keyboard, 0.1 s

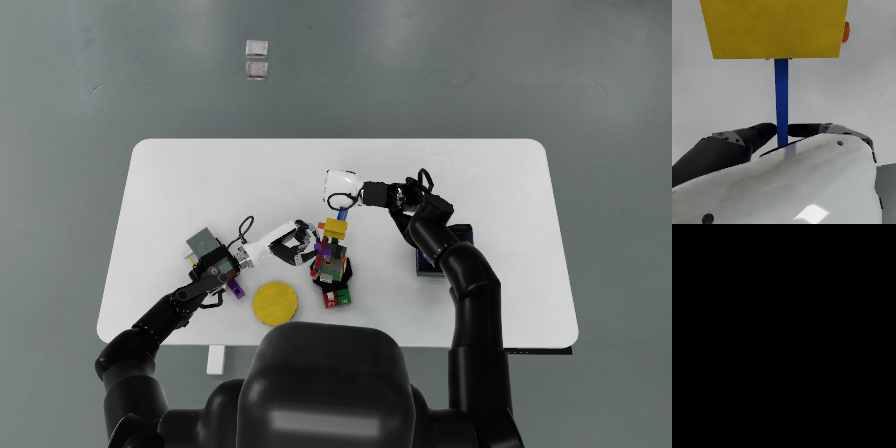R 1 1091 535, 4 98 20, -97 -1 26, 7, tips -20 121 199, -21 156 219, -32 110 174, -53 115 167, -72 125 156. L -58 1018 383, 94 -16 -30, 31 5 95, 13, tips 30 117 189, 33 168 199, 39 126 149, 60 131 142, 82 135 135. Camera 1221, -2 92 40, 100 2 0

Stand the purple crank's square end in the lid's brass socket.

R> x7 L> f1 x13
